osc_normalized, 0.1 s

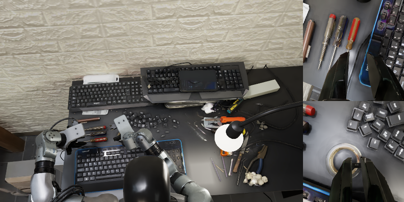R 325 114 37, 51 24 -82, 43 -90 0, 10. L 276 276 97, 25 -48 -84, -94 -34 -8, 22. Camera -49 -10 1014, 48 1 -88, -2 -100 -2

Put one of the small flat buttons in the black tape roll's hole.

[-0.006, 0.014, 0.000, 0.001, 0.001, 0.010, 1.00, 0.000, 0.000, 0.000, 0.000, 0.000, 0.000, 0.48]
